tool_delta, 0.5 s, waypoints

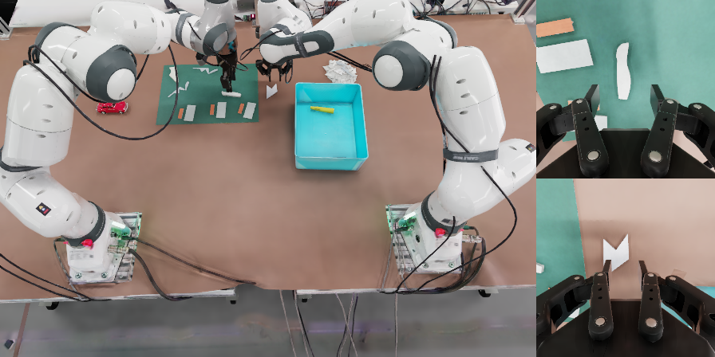R 10 956 891, 4 100 3, 100 -4 4, 34. L -160 966 873, 0 100 -2, 17 2 98, 57. Camera 1028, -2 90 43, 100 2 0

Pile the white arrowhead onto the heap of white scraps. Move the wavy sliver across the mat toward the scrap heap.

R505491508504497502501 L506497497498501496499
